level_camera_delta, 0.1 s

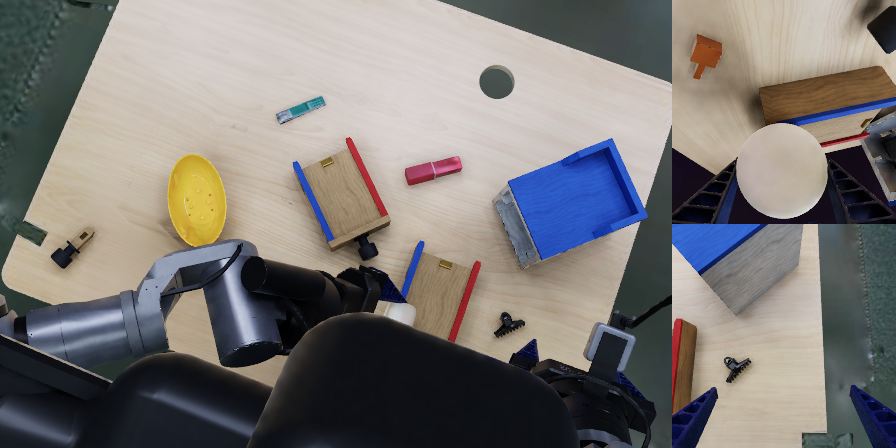R 288 1093 14, 19 82 53, 94 0 -34, 102. L 69 1148 57, 58 82 -3, 34 -20 92, 65. Camera 1226, 0 99 16, 100 0 0

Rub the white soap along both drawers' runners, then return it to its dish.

R500500500500500500501 L506502521500500501459
